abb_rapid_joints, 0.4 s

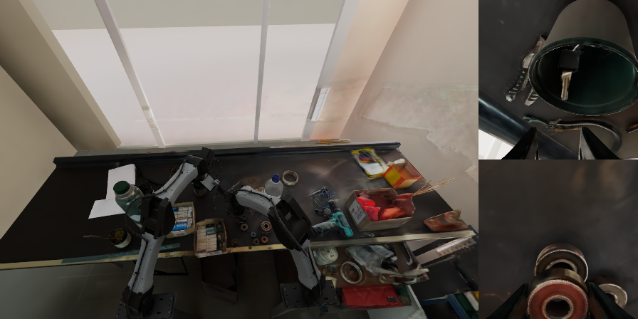R joints 40 121 91 -57 6 70, 324 -62 45, 10 -6 -99, -50 -86 0, 37. L joints -25 140 131 -64 -24 103, 521 145 112, 43 25 -87, -78 59 -22, 29. Camera -91 -37 907, 67 -4 -74, -7 -100 0
T_ROB_R: MoveAbsJ [40.1,121.0,90.7,-57.3,6.2,70.1], vmax, fine, tool0;
T_ROB_R: g_MoveTo 36.9;
T_ROB_L: MoveAbsJ [-24.5,139.5,131.3,-63.7,-23.8,103.0], vmax, fine, tool0;
T_ROB_L: g_MoveTo 28.8;

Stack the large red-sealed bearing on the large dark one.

T_ROB_R: MoveAbsJ [39.8,122.5,89.7,-55.4,6.3,69.7], vmax, fine, tool0;
T_ROB_R: g_MoveTo 25.5;
T_ROB_L: g_MoveTo 29.8;
